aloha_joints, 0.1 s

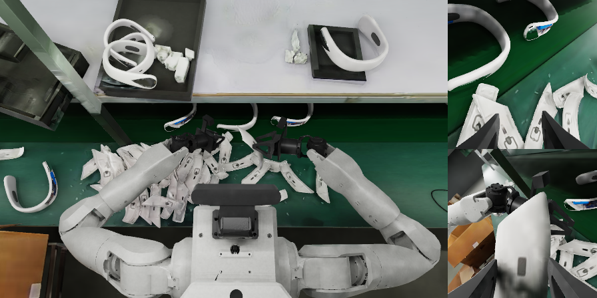R joints -6 -61 25 125 -85 -34 22, 426 -94 322, 21 95 -23, 72 -31 -62, 47. L joints 22 51 -47 -115 74 37 -6, 511 48 177, 41 -70 -59, -64 -68 36, 38. Camera 16 15 1386, 34 1 -94, 0 -100 -1
[0.383, 0.883, -0.828, -2.005, 1.299, 0.647, -0.112, 0.42, -0.108, -1.063, 0.433, 2.180, -1.487, -0.601, 0.382, 0.52]

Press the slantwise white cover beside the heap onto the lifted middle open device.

[0.532, 0.838, -0.934, -1.907, 1.180, 0.747, 0.000, 0.44, -0.159, -1.104, 0.445, 2.258, -1.441, -0.641, 0.299, 0.46]
